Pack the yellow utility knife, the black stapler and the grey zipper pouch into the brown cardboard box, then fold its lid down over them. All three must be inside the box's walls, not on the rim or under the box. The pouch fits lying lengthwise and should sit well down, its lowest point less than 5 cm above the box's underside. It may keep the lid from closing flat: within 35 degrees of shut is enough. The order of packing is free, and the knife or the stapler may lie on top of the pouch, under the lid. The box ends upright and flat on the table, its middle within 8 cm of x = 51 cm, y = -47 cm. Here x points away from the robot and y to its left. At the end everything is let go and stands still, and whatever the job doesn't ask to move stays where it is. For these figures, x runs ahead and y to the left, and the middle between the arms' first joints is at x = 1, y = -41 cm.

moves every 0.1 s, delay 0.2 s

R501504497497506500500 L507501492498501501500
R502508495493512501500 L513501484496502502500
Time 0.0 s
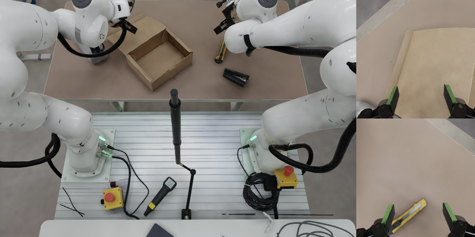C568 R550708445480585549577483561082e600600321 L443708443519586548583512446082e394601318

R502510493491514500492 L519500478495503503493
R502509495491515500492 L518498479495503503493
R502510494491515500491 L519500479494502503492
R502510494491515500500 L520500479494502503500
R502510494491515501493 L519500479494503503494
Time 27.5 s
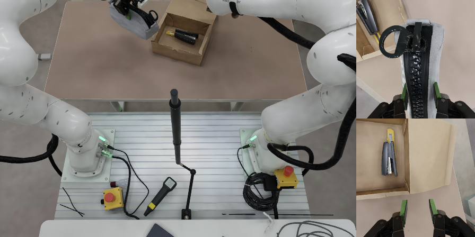C568 R534688453491593534529470591038e595600329 L454683435499600500444500417046e398601329

R520499517498497511494 L532510500500495500490
R516512514498497514489 L529508500500495500490
R514518513498497515494 L529507500500495500490
R510524511499496515490 L529508500500495500490
R508524510499497513495 L530509501500494500490
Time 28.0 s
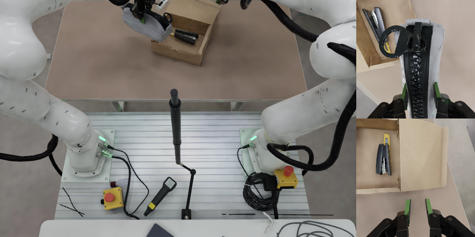C568 R544688460472591531531478593023e597600331 L468688434500600500451499413046e403602335

R507525508499498512490 L529508501501494500490
R507525508499497511495 L529507501501495500490
R507525508499497512491 L528508500501495500490
R506525508499497513495 L528509501500495500490
R506525508499497514491 L529509501500495500490
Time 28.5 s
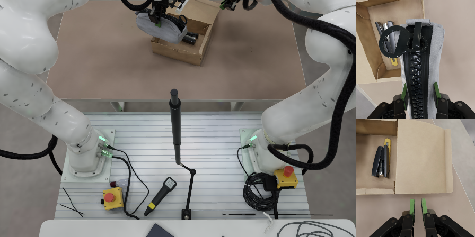C568 R549701464452583527531487594010e598602340 L483692433500600500460500409046e408604341

R506525508499497513495 L529508500500495500490
R503515505499498508500 L518504501501497500490
R500512504500499506500 L515504501501497500490
R499511502500499505500 L514503501500496500490
R502516503500499506500 L518505500500497500490
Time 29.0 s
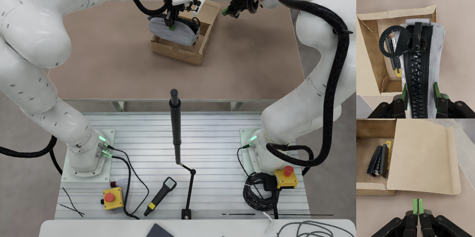C568 R552712467436573523529495596000e597605351 L495696433500600500467500406046e414607347

R503513503500499504500 L513504500
R499506503500499504500 L508502500500498500490
R499506501500499503500 L507501500
R500508502500499504500 L509503500500498500490
R500508502500500504500 L509503500
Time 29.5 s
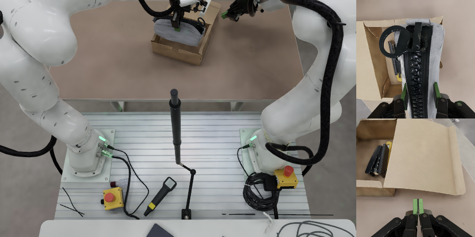C568 R552718468431569522528498596000e596607356 L501698433500600500471500404046e417608350

R499506501500500503500 L508501500
R500507501500499503500 L508501500501498500490
R500506501 L506502500
R501503502 L504502500
hold
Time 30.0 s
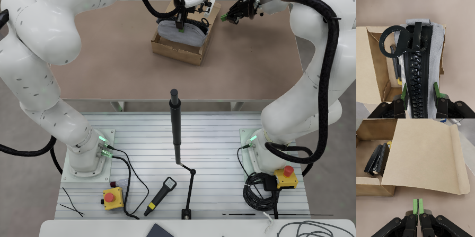C568 R553722468427565520527500596000e596608359 L505699432500600500473500404046e419609351

R498498500
hold
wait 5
L494507503500503500490
L488514506500506500490
L488522506500505500490
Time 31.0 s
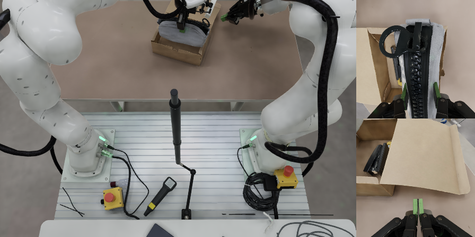C568 R553722468426565520527500596000e596609360 L505699433500600500473500404046e419610352

L493525503
L499526499
L500526500
L500524500
L499523500
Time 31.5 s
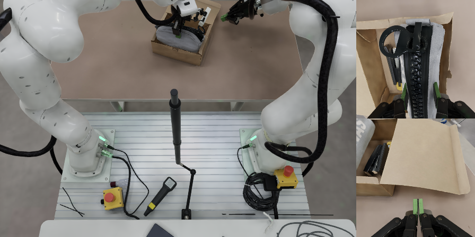C568 R553722468426565520527500596000e596609360 L501711434499600500468500405046e419610353

R492505501500503500500 L499521500
R483510501500505500500 L499521500
R478517502500505499500 L499521500
R478518504500503499500 L499523500
R483517508 L499523500499500500520
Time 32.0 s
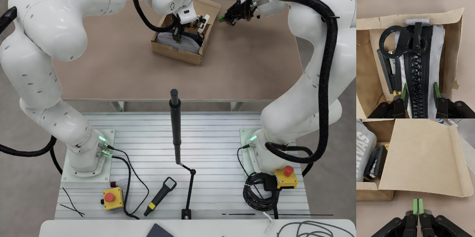C568 R548724468427564523531500595000e595609361 L502718434500600501468501405046e421612355

R483516509 L500522501499500500520
R486513508 L500518502499500500520
R489510506 L501508503500500499512
R496503503 L499487501
R499499502 L499480499
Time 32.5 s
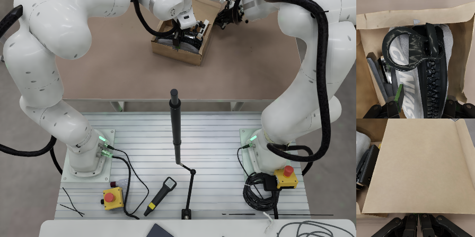C568 R539732470428565524532500595000e591613366 L502725434500600500468500405065e422613357

R500497501 L499478498
R500497501 L500482499
R500498500 L500487500
R500498500 L500490499
L500494499
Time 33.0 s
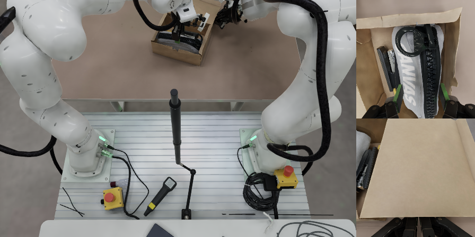C568 R539731471428564525533500595000e591613367 L501716435500600501468500405067e420611355

L500495498
R500500500 L500495499
R500499500 L500493499
L500492499
R500498501 L500493499
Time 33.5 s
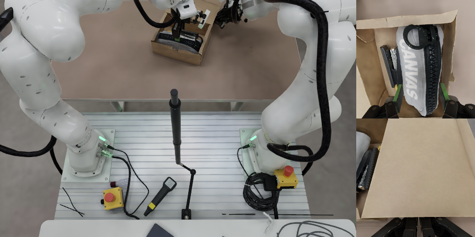C568 R539731471428564525533500595000e591613366 L501712435500600501468500405067e419611354

R500498500 L500496499
hold
hold
hold
hold
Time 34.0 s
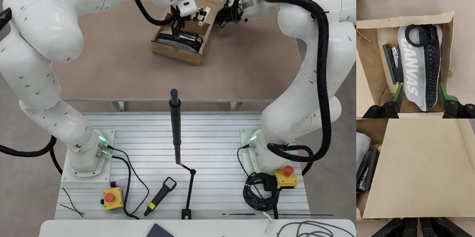C568 R539730471428565525533500595000e591612366 L501710435500600500468500405067e419610353

hold
hold
R501488502 L491493501
R502477504 L481485502
R502466504 L466472504500500500504
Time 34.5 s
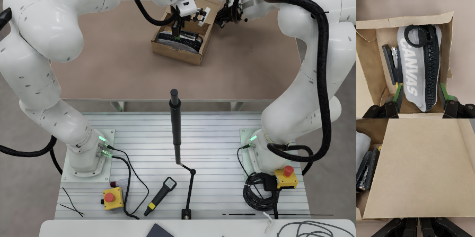C568 R539730471428565525533500595000e591612365 L501710435500600500468500405067e418610352

R501465502 L460467504
R499467496 L457466505500500500507
R497467492 L458468505
R496474487 L464472504500500500507
R496480486 L470476503
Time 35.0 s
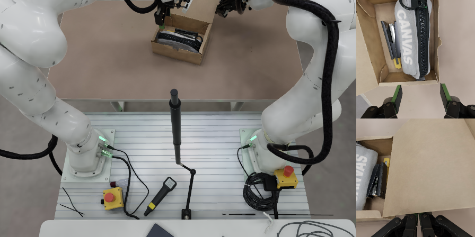C568 R539713472428565525533500594000e593608357 L483695438500600500468500405073e410605345

R496484485 L474479503
R497490491 L484488502
R497492490 L482486502
R496495488 L479483503
R494491483 L470476505
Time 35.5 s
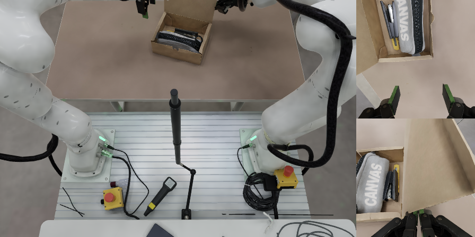C568 R537704466428565525533500595000e596604348 L470684440500600500468500405078e405603339

R496493489 L481484502
R496497485 L494493499
R494498480 L498497500
R491498472 L494492502
R491499471 L492490501
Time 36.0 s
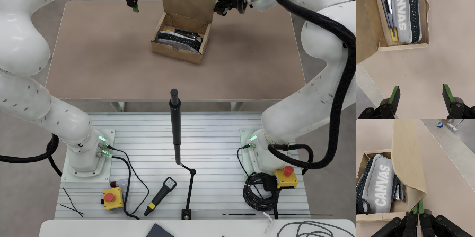C568 R535701459428565524532500595000e597602342 L461677441500600500468500405078e402602336

R492509474 L493491500
R492512476 L493492501
R492516479 L493492501
R493518480 L493491501
R495516486 L494492500
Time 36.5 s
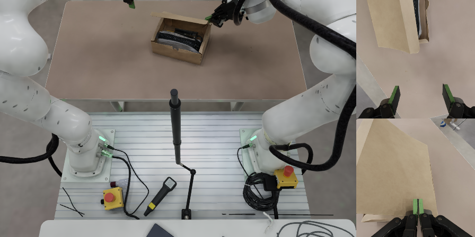C568 R530704446428565524532501595000e598601333 L458673442500600500468500405078e401602335

R497512491 L494492500
R504497497 L495494500
R509486499 L495494501
R516473499 L496494501
R518471497 L496495500
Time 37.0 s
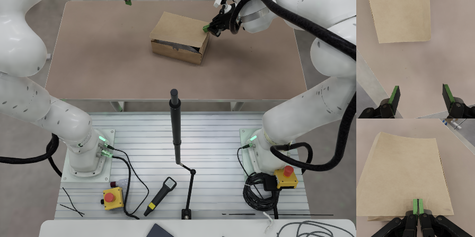C568 R529708440428565525533500595000e598600331 L456670442500600500468500405078e401602335

R515479497 L497496500
R511484498 L497496500
R509487498 L497496501
R509486499 L498496500
R508488499 L498497500
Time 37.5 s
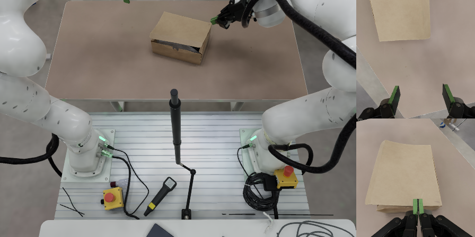C568 R536697440428565525533500594000e603600322 L454668442500600500468500405078e401602335

R504495499 L498498500
R504496499 L498498500
R504494499 L498498500
R505493499 L498497500
R504493499 L498497500
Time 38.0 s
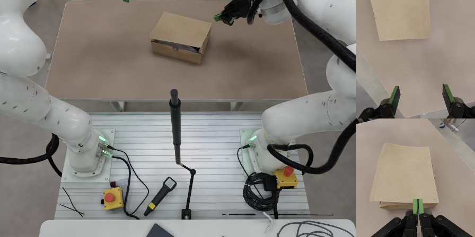C568 R539692439428565525533500594000e604600318 L454667442500600500468500405078e400602335

R504494499 L498497500
R504495500 L498498500
R502497500 L498499500
hold
hold
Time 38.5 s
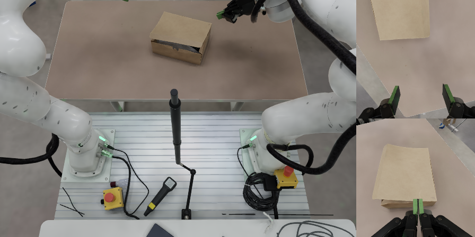C568 R541689439428565525533500594000e605601316 L453666442500600500468500405078e400602334

hold
hold
hold
hold
hold
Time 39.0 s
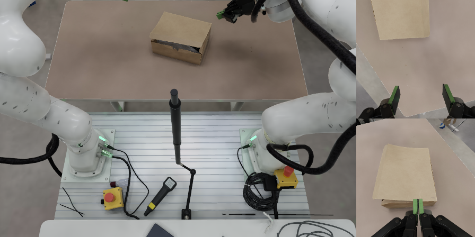C568 R541689439428565525533500595000e605601316 L453666442500600500468500405078e400602334

hold
hold
hold
hold
hold
